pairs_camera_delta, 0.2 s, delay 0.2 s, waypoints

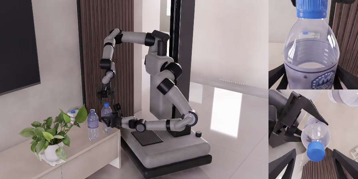R -168 80 1864, 1 94 34, -100 0 5, 61. L -172 169 1898, -79 -20 58, 61 -27 74, 64. Base. Camera 913, 0 -94 -34

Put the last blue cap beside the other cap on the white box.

R: position x=+0 y=+0 z=+0 rotation rx=+0.2 ry=-0.4 rz=-0.5 grip=-8 | L: position x=+0 y=+0 z=+0 rotation rx=-0.1 ry=+0.1 rz=-0.2 grip=-11 | base forward=+0 left=+0 turn_left=+0.0
